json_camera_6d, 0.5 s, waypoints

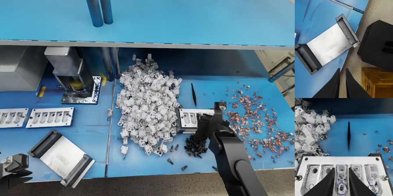R 214 72 539, -7 -40 92, 100 4 9, 23. L -306 199 343, 24 37 90, 41 80 -44, 9. Camera 553, 8 -50 -86
{"right": {"position": [0.214, 0.072, 0.539], "rotation": [0.070, -0.918, -0.392, 0.995, 0.038, 0.088], "gripper": 0.023}, "left": {"position": [-0.306, 0.199, 0.343], "rotation": [0.882, -0.469, -0.041, 0.406, 0.802, -0.438], "gripper": 0.009}}

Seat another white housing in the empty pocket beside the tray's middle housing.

{"right": {"position": [0.214, 0.068, 0.533], "rotation": [0.069, -0.915, -0.398, 0.996, 0.037, 0.087], "gripper": 0.023}, "left": {"position": [-0.306, 0.199, 0.343], "rotation": [0.882, -0.470, -0.039, 0.407, 0.802, -0.437], "gripper": 0.009}}
